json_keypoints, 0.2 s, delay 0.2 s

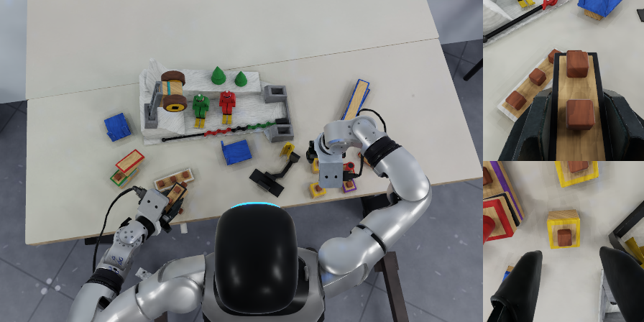R 266 -167 73, -1 0 -100, 3 100 0, 45. L 196 187 51, 69 -52 -51, -61 -80 -1, 31. Camera -32 36 1013, 31 -1 -95, -4 -100 0
{"right": {"points": [267.7, -166.3, 193.3, 265.4, -199.1, 73.5, 267.3, -134.3, 73.2]}, "left": {"points": [112.9, 249.0, 112.1, 180.1, 166.4, 51.1, 211.2, 207.3, 51.7]}}

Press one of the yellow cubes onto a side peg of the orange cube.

{"right": {"points": [268.5, -168.6, 172.0, 268.9, -201.8, 52.1, 267.9, -135.9, 51.9]}, "left": {"points": [112.8, 248.9, 112.2, 184.2, 171.7, 51.4, 207.0, 201.7, 51.8]}}
